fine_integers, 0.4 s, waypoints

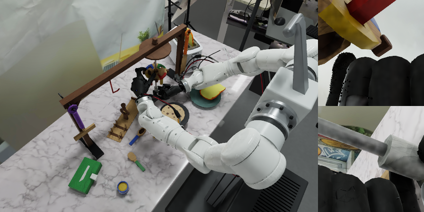R 577 -104 51, 87 11 -48, 5 -99 -13, 20, tips 22 -138 206, 32 -152 190, 12 -122 113, 25 -126 115, 25 -115 98. L 579 -55 224, -4 -98 17, 100 -4 0, 41, tips -22 140 195, -10 185 198, -8 130 109, -4 126 98, 9 126 85. Camera 41 551 1052, 36 -46 -81, -79 -61 0
57660,-10364,5055,-25858,320,-15199,2021,2170,-13814,20589,3164,-15182,19000,1239,-12165,11264,2525,-12580,11476,2506,-11478,9779,57923,-5549,22379,11040,10649,-13186,4124,-2165,13974,19463,-996,18512,19822,-849,13014,10904,-386,12625,9757,860,12581,8519

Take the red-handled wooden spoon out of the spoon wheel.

57657,-10369,5054,-25859,313,-15200,0,2114,-13843,20600,3151,-15232,19042,1233,-12167,11259,2520,-12580,11471,2505,-11479,9778,57833,-6326,22302,11066,10645,-13184,0,-1432,14666,19128,-337,17459,19446,-850,13014,10902,-386,12625,9757,860,12582,8519
